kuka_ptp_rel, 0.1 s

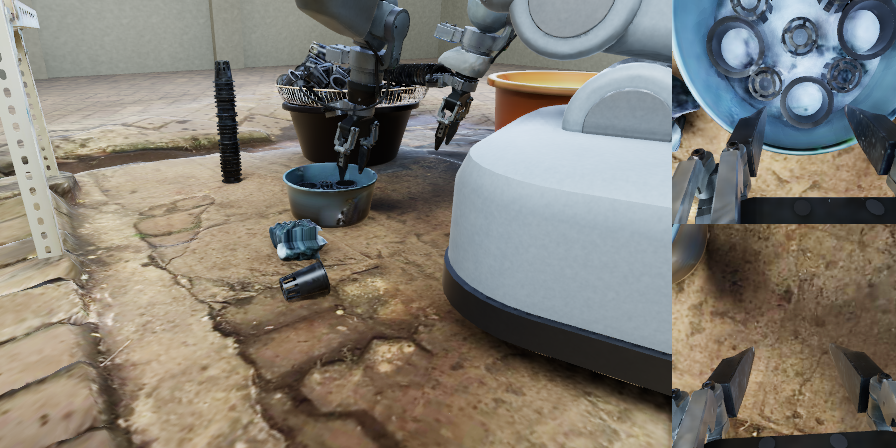R joints -45 22 -53 124 96 -7 55, 210 -237 142, 26 0 -97, 0 -100 0, 61. L joints 15 -72 67 -92 -123 10 -72, 326 -33 107, 16 -1 -99, -11 -99 -1, 61. Camera -176 809 402, 50 -78 -39, -84 -54 0

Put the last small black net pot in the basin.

R: GRIP(60.3)
L: PTP_REL {A1 -2.74, A2 1.45, A3 -0.07, A4 -2.07, A5 -1.47, A6 4.90, A7 0.66}
L: GRIP(60.2)
